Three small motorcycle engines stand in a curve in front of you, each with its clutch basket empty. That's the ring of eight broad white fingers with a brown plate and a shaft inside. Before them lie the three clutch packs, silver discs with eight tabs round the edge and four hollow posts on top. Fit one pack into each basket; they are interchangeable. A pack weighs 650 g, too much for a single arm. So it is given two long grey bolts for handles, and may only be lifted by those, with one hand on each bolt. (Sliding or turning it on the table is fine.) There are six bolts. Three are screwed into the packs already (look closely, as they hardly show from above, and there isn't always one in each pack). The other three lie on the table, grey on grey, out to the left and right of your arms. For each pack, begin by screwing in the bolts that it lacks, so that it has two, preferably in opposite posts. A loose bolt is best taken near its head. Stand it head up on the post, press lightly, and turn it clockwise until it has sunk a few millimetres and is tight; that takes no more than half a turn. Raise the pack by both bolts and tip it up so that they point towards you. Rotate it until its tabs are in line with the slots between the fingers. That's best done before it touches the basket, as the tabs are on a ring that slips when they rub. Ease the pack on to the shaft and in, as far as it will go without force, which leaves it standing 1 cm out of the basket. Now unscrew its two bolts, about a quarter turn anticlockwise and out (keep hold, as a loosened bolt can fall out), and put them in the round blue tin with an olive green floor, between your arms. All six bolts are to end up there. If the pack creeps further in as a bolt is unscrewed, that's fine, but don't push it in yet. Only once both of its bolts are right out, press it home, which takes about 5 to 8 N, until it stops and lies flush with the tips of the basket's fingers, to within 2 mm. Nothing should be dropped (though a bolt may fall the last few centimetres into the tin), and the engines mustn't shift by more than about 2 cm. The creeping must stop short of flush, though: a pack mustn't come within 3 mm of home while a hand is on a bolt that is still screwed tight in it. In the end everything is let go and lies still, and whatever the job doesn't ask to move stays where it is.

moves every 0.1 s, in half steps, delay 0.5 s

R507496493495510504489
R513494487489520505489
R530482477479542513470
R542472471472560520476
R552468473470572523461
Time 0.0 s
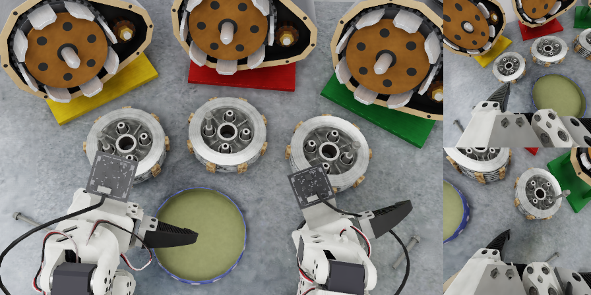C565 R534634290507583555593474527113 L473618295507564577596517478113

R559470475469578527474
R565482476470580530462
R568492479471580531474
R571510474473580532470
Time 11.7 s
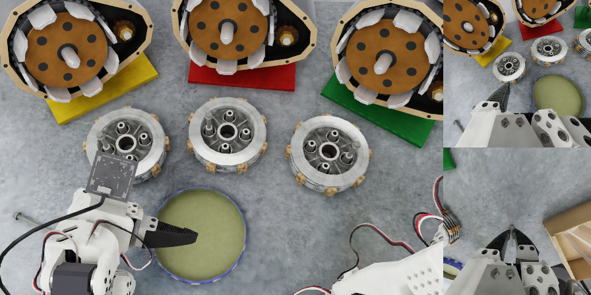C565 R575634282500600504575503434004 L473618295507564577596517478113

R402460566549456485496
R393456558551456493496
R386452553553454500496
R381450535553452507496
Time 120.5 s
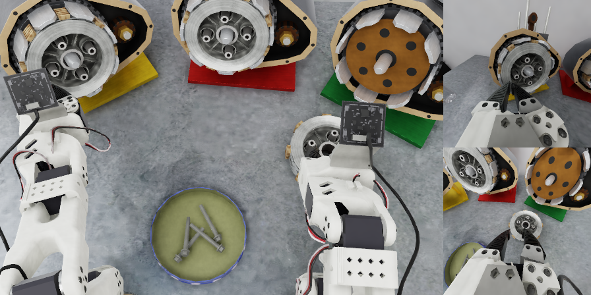C565 R533613303504567574600502492022 L451610325475530592596499527000

L488500507
L488500507
L488500507
L488500507
L488500507
L488502507
L488500507
L488500507
L488502507
L494502501498498499500
L503502495497500498500
L508498481494502498500
L511494469
L484510455479490498514
L460528446463480497509
L434536438448470494511
L420542433435468489500
L412536430433466481507
L414536424433466471500
L425534415435468460506
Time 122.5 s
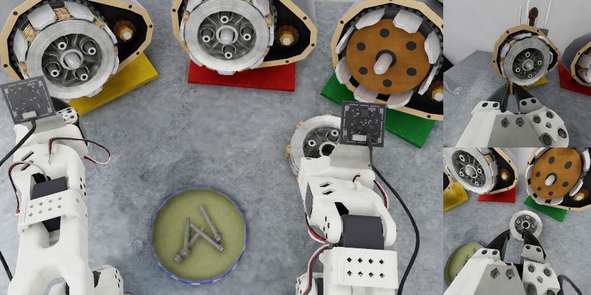C565 R533613303504567574600502492022 L449611318471542586595501532009

L435532407442470453500
L452528400451472445500
L467524395458472437500
L481510439480482465500
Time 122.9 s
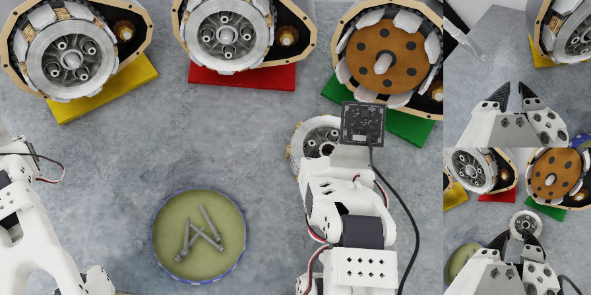C565 R533613303504567574600502492022 L432621303465582546587509549016

L489500480496492492500
L497498498
hold
hold
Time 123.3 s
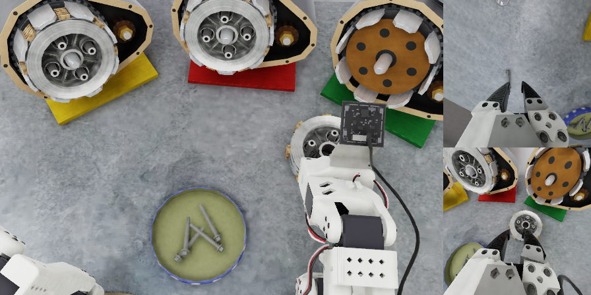C565 R533613303504567574600502492022 L423626285492599509579501561019

hold
L497506505502500501500
L497512515
L494530520
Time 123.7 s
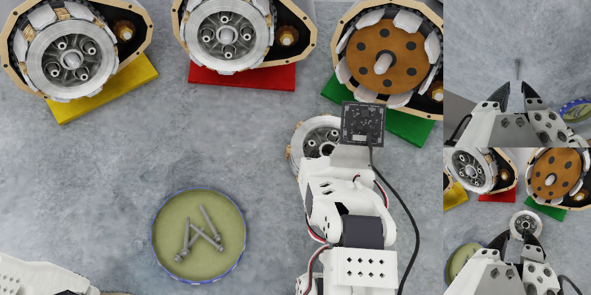C565 R533613303504567574600502492022 L421627280502600503575496566019

L492542526502500501500
L496546519500500500500
L505546511498500496500
L511538502497500493500
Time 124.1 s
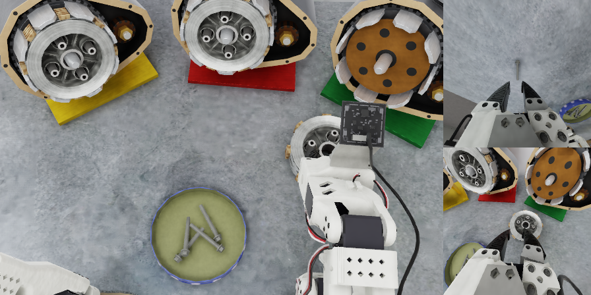C565 R533613303504567574600502492022 L421628280502600503575496566019

L516532499496500492500
L510518500498500496480
L507508500498500496480
L507508500498500496490
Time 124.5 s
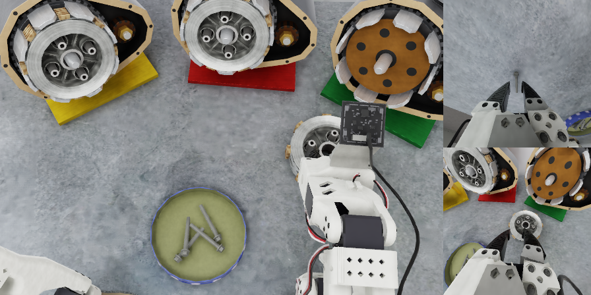C565 R533613303504567574600502492022 L419635284500600504575497566019

L508510498
L508510498
L508510498
L507508500
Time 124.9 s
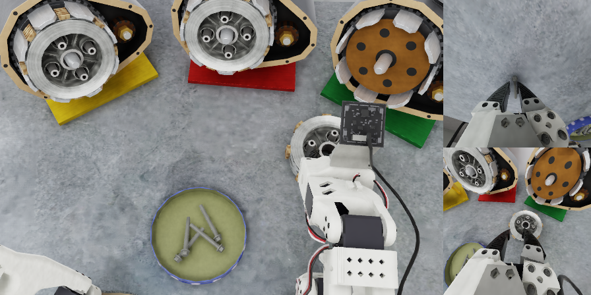C565 R533613303504567574600502492022 L420639284501600504575497566005

L506506499
L506506499
L506506499
L503504499
L506504499
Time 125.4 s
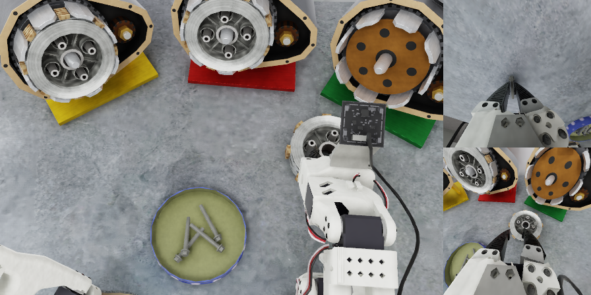C565 R533613303504567574600502492022 L420639284501600504575497566005

L506504499
L504504498
L503504499
L504506501
L504504498
L504504498
L503504499
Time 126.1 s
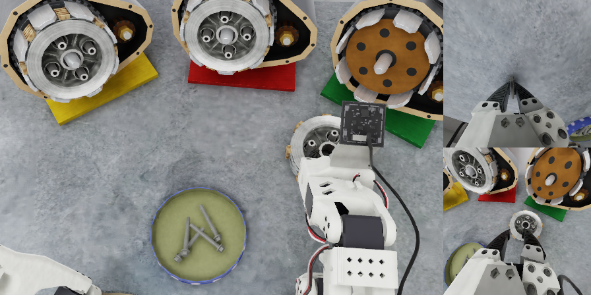C565 R533613303504567574600502492022 L420639284501600504575497566005

L503504499
R510500500500506500500 L503494499
R520500499500512500500 L499480502500500500496
R546500490502528501500 L501460513504504505496
R566500485502540501500 L503442521507508512496
R579500474500548500500 L515436552514522522496
R581498466500550500500 L533442576519532525496
R549500478500530500500 L557448590524542526496
R515500493500508500500 L572450590527546524496
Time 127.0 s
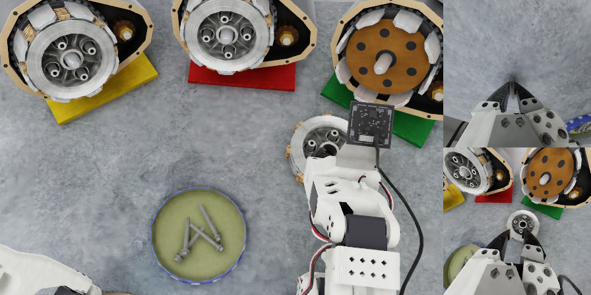C565 R537613302512567573598502482022 L422639285506600501576495565005

L588450584531548521496
L596450573534548518496
L606448558535548512496
L614448546536548508496
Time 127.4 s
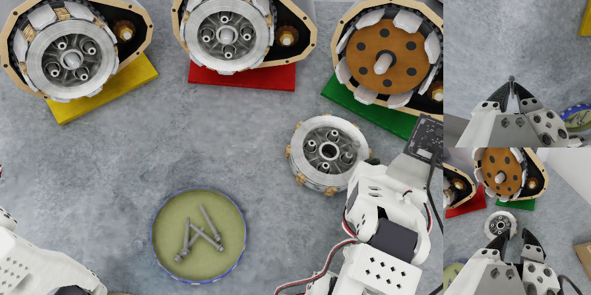C565 R551613297533568566588503453022 L431629298495599510589500545005

L621448529537548503496
L625448515537548499496
L624452500538548494496
L622454491537548489496
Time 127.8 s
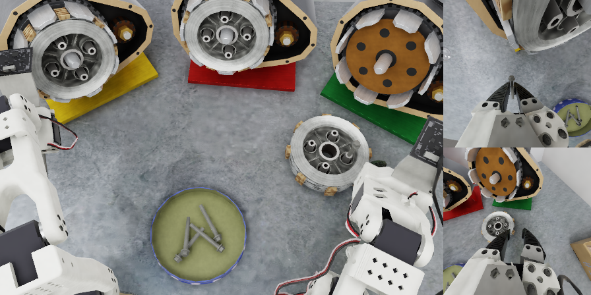C565 R551613297533568566588503453022 L452622313492595531599505510005

L622466496532546485496
L619474504530542484496
L621488500524540483496
L624496495522538481496
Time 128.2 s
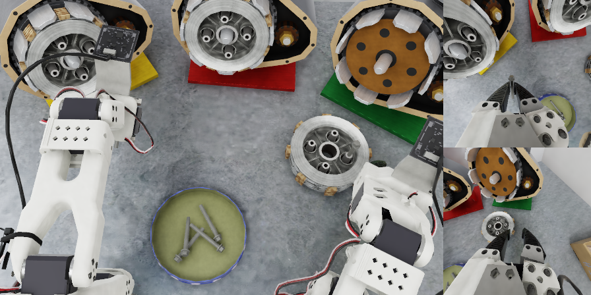C565 R551613297533568566588503453022 L479615316508586551597505475005

L623498483519538479496
L626498472519538476496
L575490483513522485496
L522478500508504491496
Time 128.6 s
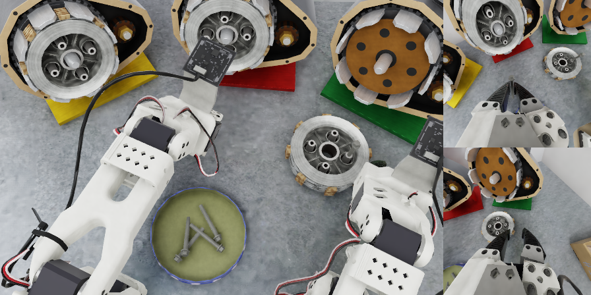C565 R551613297533568566588503453022 L504614314534575557584504445005

L503470509507498493496
L503472509507498493496
L503472509508498491496
L500472510507498493496
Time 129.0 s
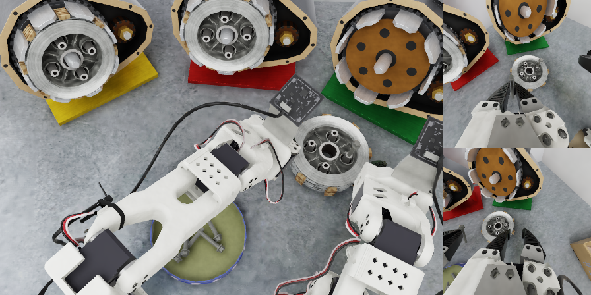C565 R551613297533568566588503453022 L525619309553568551569502427005

L500480507505498493496
L501488503
L501494503
L501496503
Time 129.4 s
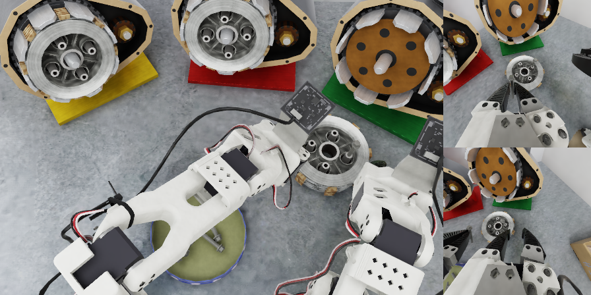C565 R551613297533568566588503453022 L527618308554567551567502426005

hold
hold
hold
L507500505503500495496
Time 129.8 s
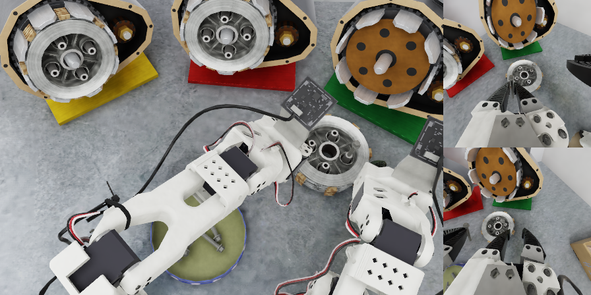C565 R551613297533568566588503453022 L527616309556564552567501426005

L515500510508500491496
L528512516514502483496
L537526520519502476496
R498500503495490494500 L535528516520502475496
R495500504486482488500 L529526510520504475496
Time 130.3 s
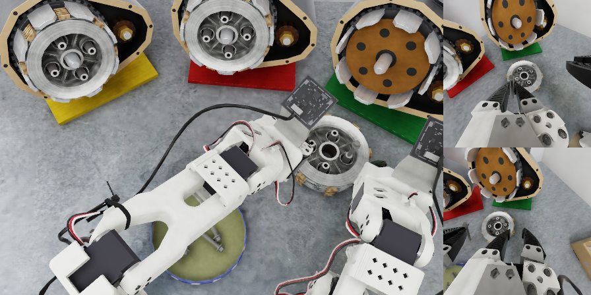C565 R551613297533568566588503453022 L528615309557562553568501426005

R492496509475460473500 L517528504513502485496
R489494512465442459500 L507532497503502495496
R488490518461428451500 L505526493500502500508
R486490520459420450500 L503522492
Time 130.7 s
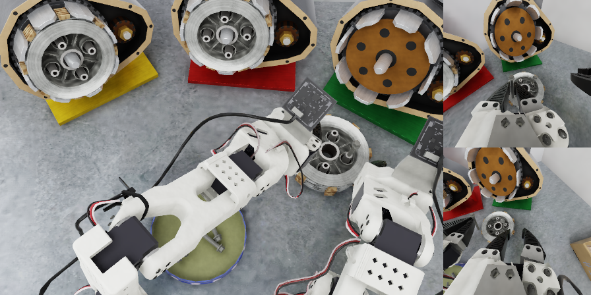C565 R552613297533567566589502454022 L534617315566543561568500427005

R484492520459418450500 L500514493
R483492522462416452500 L498512489
R483496522464414454500 L496510488
R481498521466412455500 L491514484
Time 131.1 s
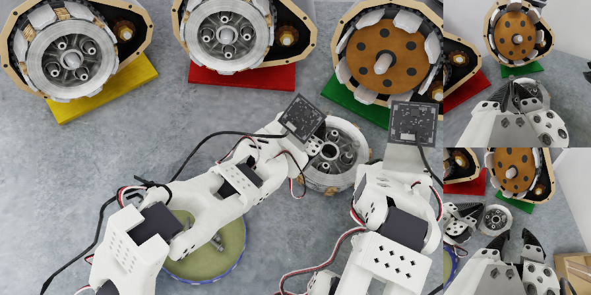C565 R551611299529572563596474485022 L535621316569533564568499427005

R479502520466410457500 L492518487
R478502521468408459500 L495528489
R478504519469408460500 L498530489495502504523
R476506517470406462500 L496530488493502507523
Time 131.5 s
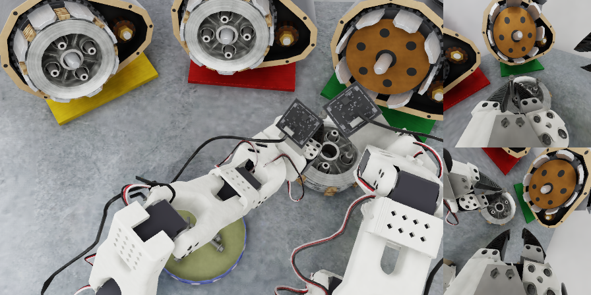C565 R548608304522580556569447549022 L535622316570532564568499427005

R475508515470404465505 L496516495497500505516
R478508514475404466505 L493504503499498502500
R478510511475404469500 L489492505
R478512511474402470500 L488482504498496503500
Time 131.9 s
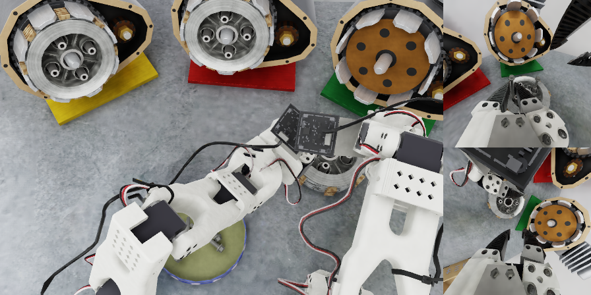C565 R544608309515587546494454589022 L534624315570531564568499427011

R478514511475400473500 L478464500498494503500
R478516507478398475500 L467454499498492503500
R479518505479398478500 L436456512495482507500
R481518506479398481500 L411466524490472510500
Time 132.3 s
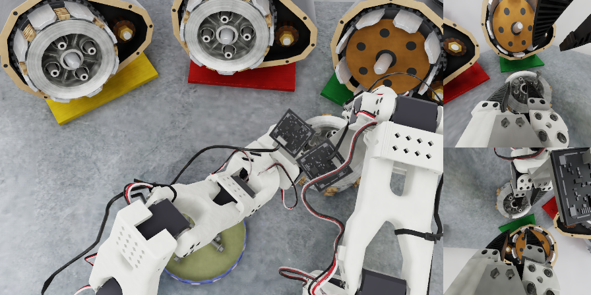C565 R539610312509593537428481566026 L534625314569533564568499427027

R482518505481398482500 L391476525487464513500
R481518504481398485500 L382482521485460511500
R482520502480396486500 L376490507483458510500
R484520501482396490500 L377494496483458510500
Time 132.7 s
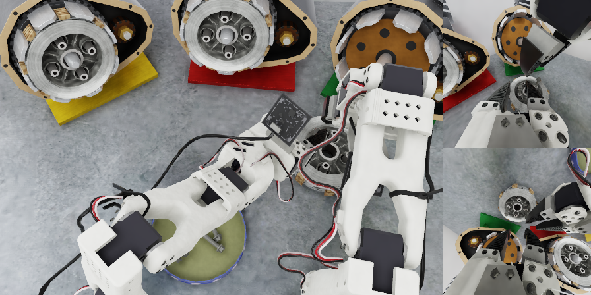C565 R535613313504597526400504500026 L527615315565535568573499432027

R490512500489440495500 L384500479482460509500
R493504500496484499500 L388504469480458508500
R497502498 L398510457479460505500
R497502498 L404514449481458504500
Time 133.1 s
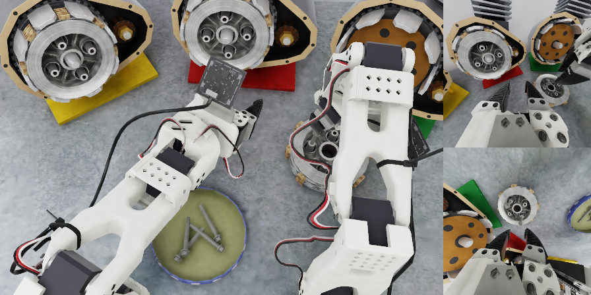C565 R531617313501599514429510430026 L503609320540546579590498456027

R497502498 L416520442482460502500
R497502498 L425524436480460501500
R497502498 L458518462484478501500
L489508488494494501500
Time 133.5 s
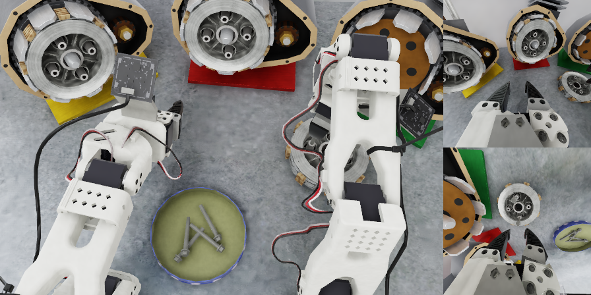C565 R531618314500599510449509415026 L479608315513557581599498485027

L499504497
L499506497
L499508497
L499508497
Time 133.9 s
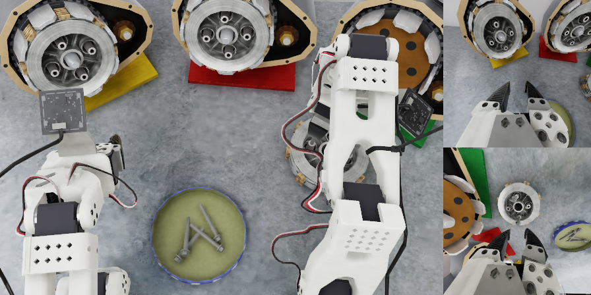C565 R530618314500599510449509414026 L465611305493565575599498511027

L500504500
hold
hold
R499504504
R500508507
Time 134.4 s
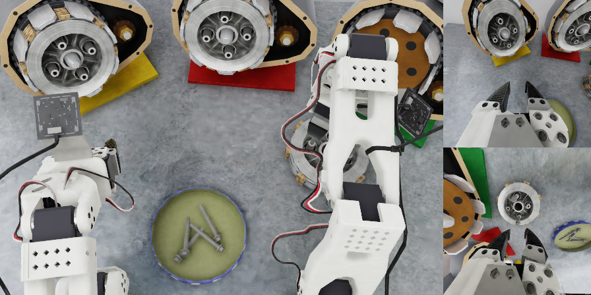C565 R530618314500599510449509414026 L465611305493566574599498511027

R501526503493500500500
R501542496484500501500
R499542494487498501500
R498540492490498500500
R494524491
R489510488500496500500
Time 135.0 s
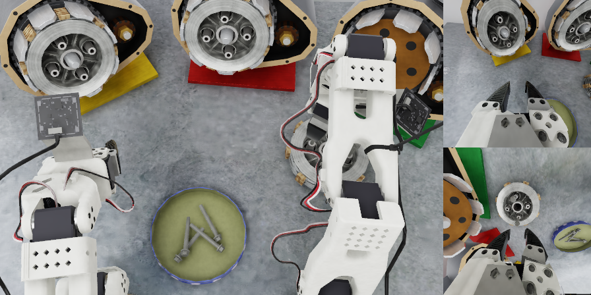C565 R530620314500600508450507414026 L465612305493566574599498511027

R493502493503498499474
R497500498500500500474
R498500499500500500484
hold
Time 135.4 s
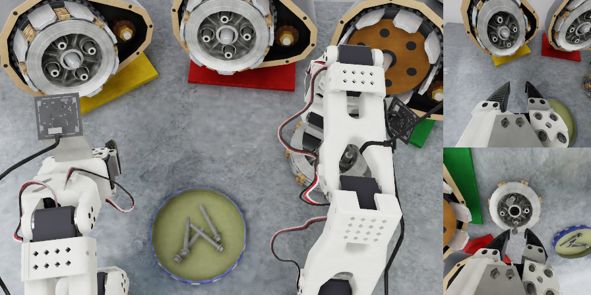C565 R530627312499600500451499413026 L465612305493566574599498511027

hold
hold
R497506498497512501496
R497512498496526499496
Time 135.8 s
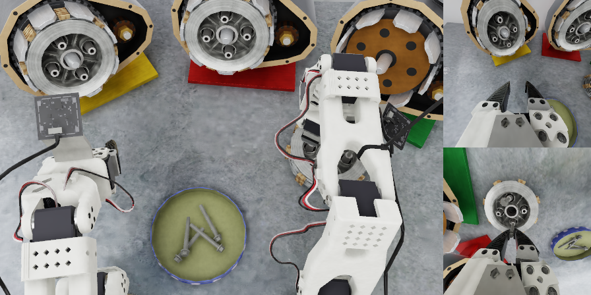C565 R529628312499600501452501412005 L465612305493566574599498511027

R496516499493554500496
R494516501494576498496
R495514504494590498496
R495512504494596498496
R498512506492598497496
R500514507491598499496
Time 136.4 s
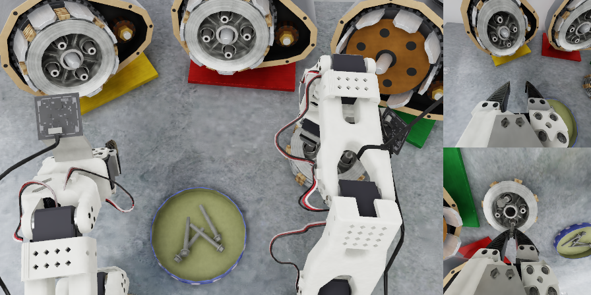C565 R528628312499600502436501423005 L465612305493566574599498511027

R502514508494598498507
R503512507494598498500
R507512505491600499500
R509512504492600497500
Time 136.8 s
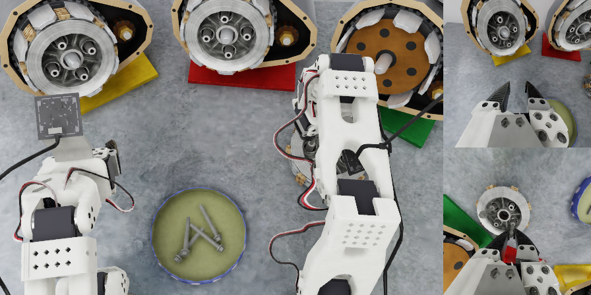C565 R528628315500600503402500482005 L465612305493566574599498511027

R511512505494600498500
R512510503494598498500
R514510500494600498500
R514508500497600498500
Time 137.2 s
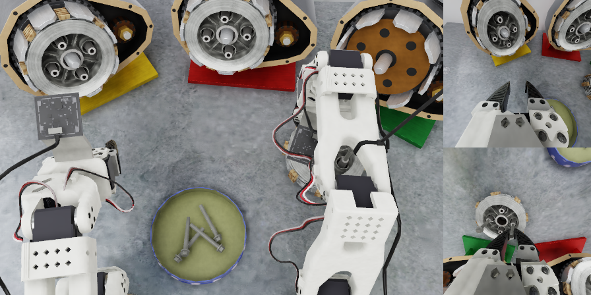C565 R528628318500600502410499544005 L465612305493566574599498511027

R516508499497600498500
R517506497495600497500
R515504496497594498500
R515502496499588497500
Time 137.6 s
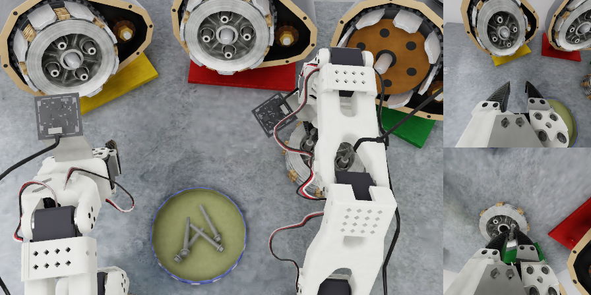C565 R531629319500600500471500596005 L465612305493566574599498511027

R514496500506564499500
R513490506507542500500
R509494504504522501500
R508498503503510499500
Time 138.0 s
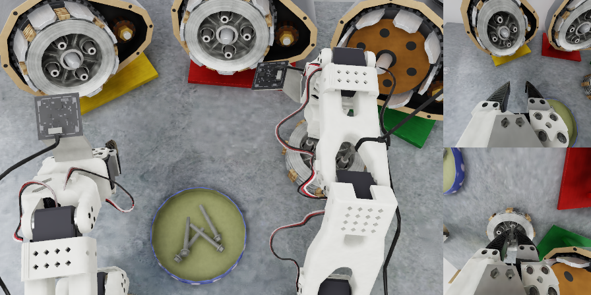C565 R533629319500600499532501595005 L465612305493566574599498511027

R509500501
R507498500
R507498500
R507500500
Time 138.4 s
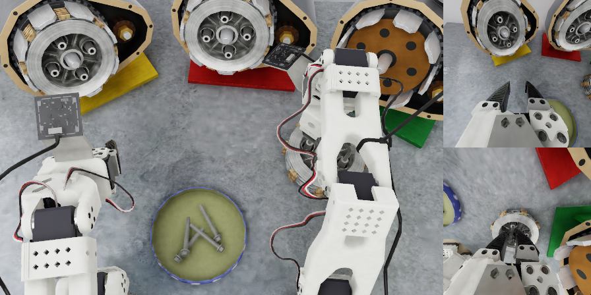C565 R534629318500600500566501575005 L465612305493566574599498511027

R506498502
R506498502
R504500501
hold
hold
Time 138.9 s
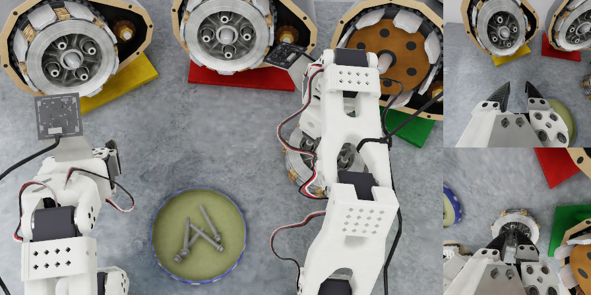C565 R534629318500600500566501575005 L465612305493566574599498511027

hold
R503500499500500500526
R502500501500500500526
R499500502500498500519
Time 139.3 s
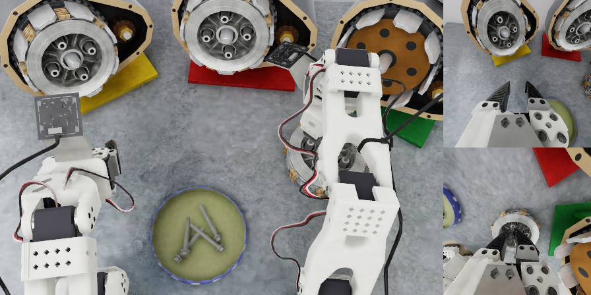C565 R535629318499600500567501574005 L465612305493566574599498511027

R498500499500498500505
hold
hold
hold
R495500497500498500500
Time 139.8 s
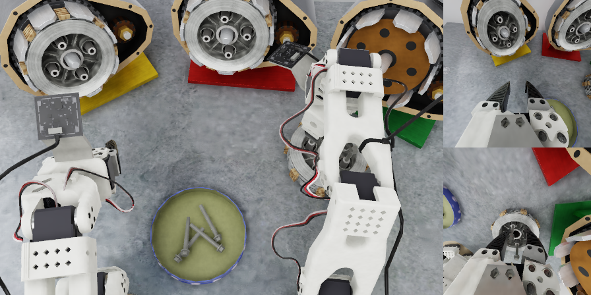C565 R535629318499600500568501573029 L465612305493566574599498511027

R491502492497496501500
R485496490497492501500
R480494486496492499500
R483470493506490499500
R487450501511488498500
R498450496511474498500
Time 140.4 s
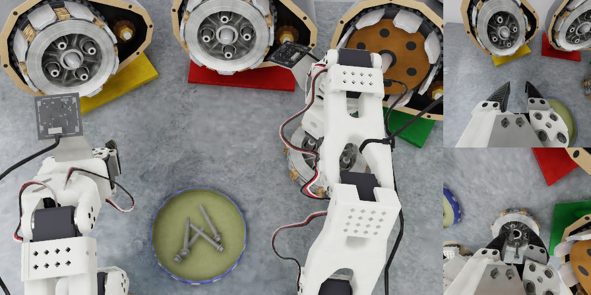C565 R535629318500600500568500573030 L465612305493566574599498511027

R503458492509458497500
R509484487505432493500
R516508487501412491500
R513526485496412492505
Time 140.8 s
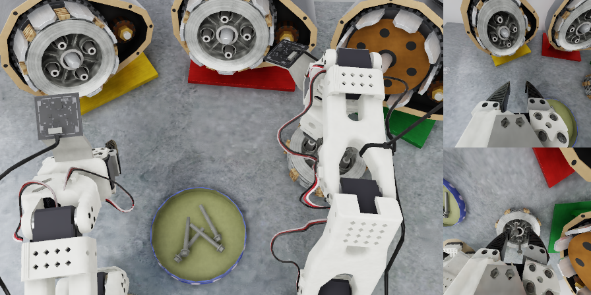C565 R534624316500600502566499575030 L465612305493566574599498511027

R511530483496418492505
R505542486495438497500
R501552491494460498500
R497546493494456498500
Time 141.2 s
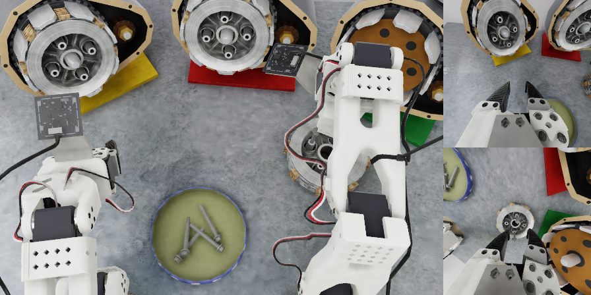C565 R535618315501600509533491594030 L465612305493566574599498511027

R496534495495448497500
R498518499498440496500
R499506502501434496500
R496504499499456497500
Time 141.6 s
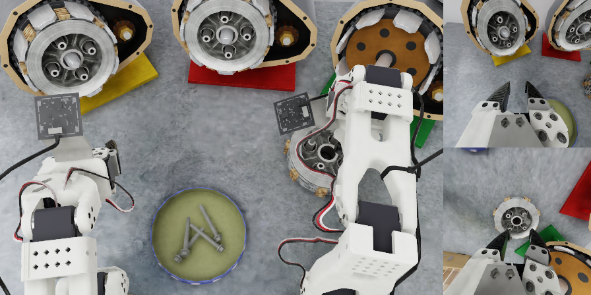C565 R538626314501600509479492598035 L465612305493566574599498511027

R493504495496480499500
R492494497497508501500 L510496510504508501500
R491486499499530502500 L523490520508514503500
R495468497502544504500 L550492534512528501496
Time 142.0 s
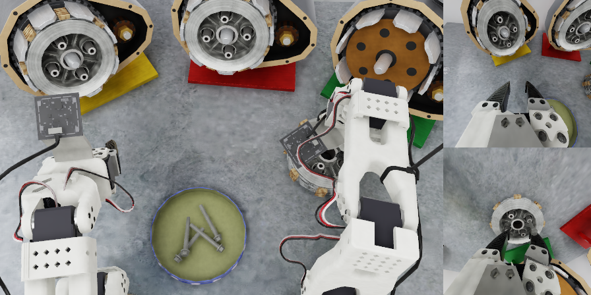C565 R538629314501600509442494581035 L465612305493566574599498511027

R497452498505548503500 L573492542513540502500
R502450494517560504500 L593496542514546500500
R507456490527570504500 L607498539517550500500
R511466483533578508495 L617504524517550497500
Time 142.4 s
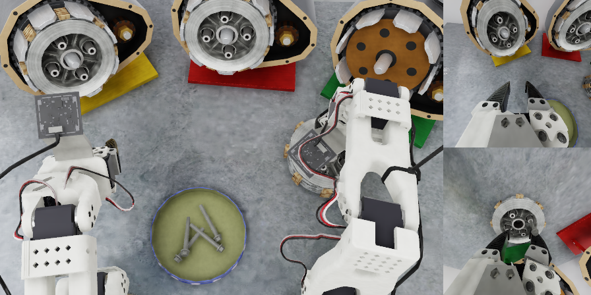C565 R538629313501600507445495584035 L466612306494566575600498509027

R515474481540586513495 L623508511515550496500
R512482479544586518494 L627514495516550494500
R511486476545582523500 L627516480515550493500
R510492475546580529500 L626522460513550492500
